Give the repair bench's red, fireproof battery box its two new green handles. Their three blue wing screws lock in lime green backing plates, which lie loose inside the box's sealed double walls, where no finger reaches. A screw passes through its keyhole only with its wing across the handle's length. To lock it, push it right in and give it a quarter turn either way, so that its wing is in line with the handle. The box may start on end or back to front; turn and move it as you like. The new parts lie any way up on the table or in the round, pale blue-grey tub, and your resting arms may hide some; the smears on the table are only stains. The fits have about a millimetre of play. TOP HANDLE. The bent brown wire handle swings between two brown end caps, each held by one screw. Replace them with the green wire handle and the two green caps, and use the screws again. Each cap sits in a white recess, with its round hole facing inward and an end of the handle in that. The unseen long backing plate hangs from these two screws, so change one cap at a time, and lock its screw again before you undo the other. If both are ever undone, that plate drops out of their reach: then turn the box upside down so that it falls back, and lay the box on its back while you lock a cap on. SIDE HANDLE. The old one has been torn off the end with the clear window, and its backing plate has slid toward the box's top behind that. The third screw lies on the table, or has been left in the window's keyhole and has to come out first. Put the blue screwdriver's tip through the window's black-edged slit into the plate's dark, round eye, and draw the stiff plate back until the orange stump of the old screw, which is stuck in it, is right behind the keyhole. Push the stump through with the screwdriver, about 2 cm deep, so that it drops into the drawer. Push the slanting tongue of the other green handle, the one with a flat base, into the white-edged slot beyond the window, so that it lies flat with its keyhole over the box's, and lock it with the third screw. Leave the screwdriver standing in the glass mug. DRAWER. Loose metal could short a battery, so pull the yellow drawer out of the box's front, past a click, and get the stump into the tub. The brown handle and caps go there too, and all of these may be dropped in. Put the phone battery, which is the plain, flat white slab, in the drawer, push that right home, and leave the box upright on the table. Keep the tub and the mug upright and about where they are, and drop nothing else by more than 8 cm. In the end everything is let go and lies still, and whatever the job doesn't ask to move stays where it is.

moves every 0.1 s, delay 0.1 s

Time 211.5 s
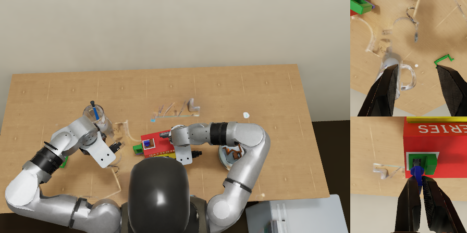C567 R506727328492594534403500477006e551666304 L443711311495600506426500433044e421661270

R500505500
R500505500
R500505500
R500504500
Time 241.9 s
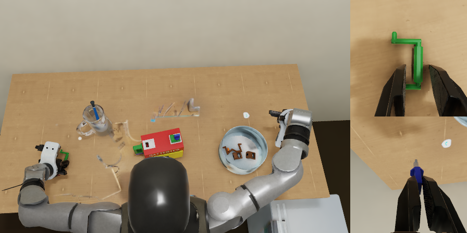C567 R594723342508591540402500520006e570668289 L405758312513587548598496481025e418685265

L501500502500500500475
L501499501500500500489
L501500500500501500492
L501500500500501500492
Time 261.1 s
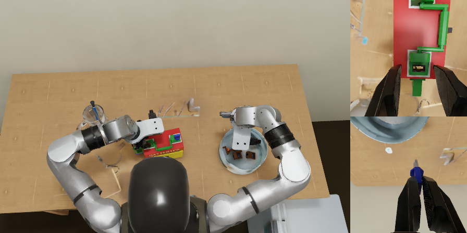C567 R545709334503595532400504499006e569662287 L480725320533594509524501403036e433670292

R422499485494493502495e476508535 L455484484500508500500
R419498487496492503495 L445485480500510500500
R422497488497493502495 L444485478500512500500
R424503488496494501495 L448487480500512501500
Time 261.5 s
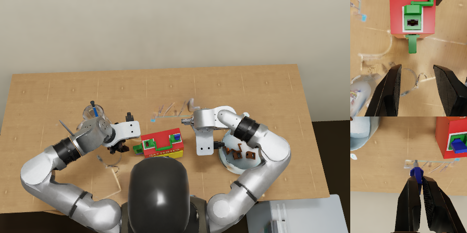C567 R517711328500597525401503488006e557664299 L461718314534594507517501401036e423666278

R427506488495494501495 L454489482499511501500
R436507491496496501495 L463492486499509501500
R443506494497497501495e448496511 L466493489499507501500
R453506496497498501495e455494505 L476496492499505500500
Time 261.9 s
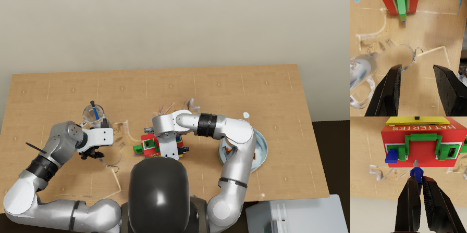C567 R493714323499598520403503478006e539666307 L446714308534594504507502400036e419664265

R460507497497498501495 L482498494499503500500
R477512498 L490500496
R488513500 L495502498
R496511501 L498503498
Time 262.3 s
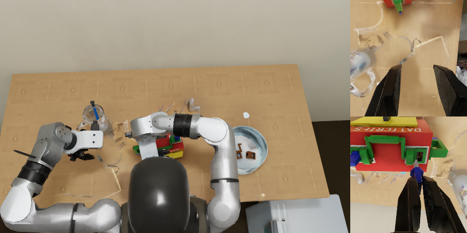C567 R483719321499599516403502476006e528666308 L442713307535594503504502400036e419664262

R496508501 L498503499
R497503501e497495499 L498502499
R496500500e498494499 L498502499
R497498499 L499502499
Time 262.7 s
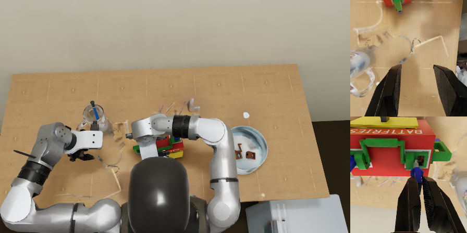C567 R483721322499598517403503476006e527667308 L442713307535594503504501400036e419664262

R497498498
R497497498
R497497498
R497497499
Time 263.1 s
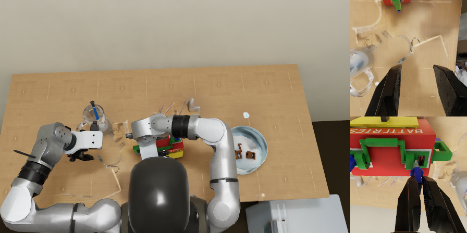C567 R483721322499599517403503477006e527666308 L442713307535594502504501400036e419664262

R497498499
R498499499
hold
hold
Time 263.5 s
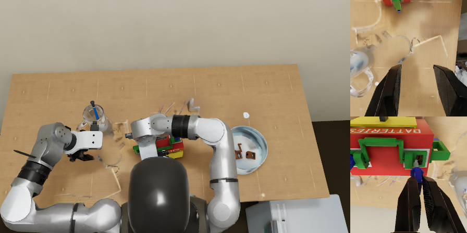C567 R482721322498599517403502476006e527666308 L442713307535594502504501400036e419664262

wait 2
R498501500
R495502501
R495504502
R498504503
R500505502
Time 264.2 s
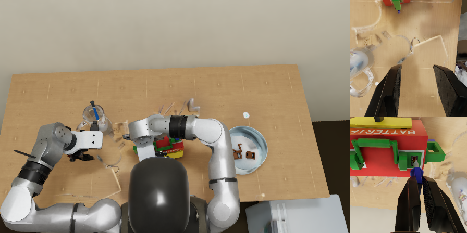C567 R481722321497599516403501476006e525666308 L442713307535594502504501400036e419664262

R502506502
R502505502
R502504503
R502503502
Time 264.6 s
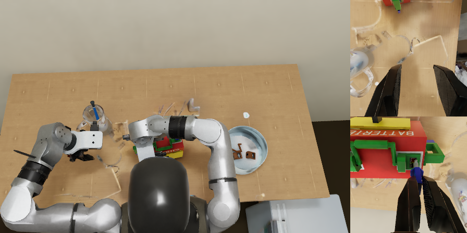C567 R480723321497599516403501476006e525667308 L442713307535594502504501400036e419664262

R502502502
R502502502
R502502502
R502502502
hold
